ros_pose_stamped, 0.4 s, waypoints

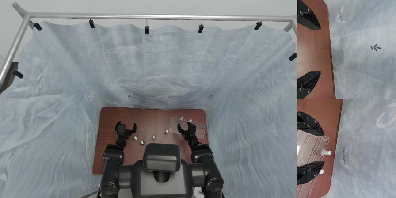R 358 -234 196, 79 12 -60, 14 -99 -1, 69. L 377 213 226, 81 -15 -56, -18 -98 1, 105. Camera 28 54 1486, 40 -1 -92, -3 -100 0
right_pose: {position: {x: 0.3583, y: -0.2342, z: 0.1960}, orientation: {x: -0.894, y: -0.058, z: -0.444, w: 0.036}}
right_gripper: {position: 0.0695}
left_pose: {position: {x: 0.3769, y: 0.2126, z: 0.2262}, orientation: {x: 0.880, y: -0.075, z: 0.466, w: 0.048}}
left_gripper: {position: 0.1052}

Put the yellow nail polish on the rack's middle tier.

right_pose: {position: {x: 0.2816, y: -0.2805, z: 0.0963}, orientation: {x: -0.921, y: -0.064, z: -0.384, w: 0.025}}
right_gripper: {position: 0.0372}
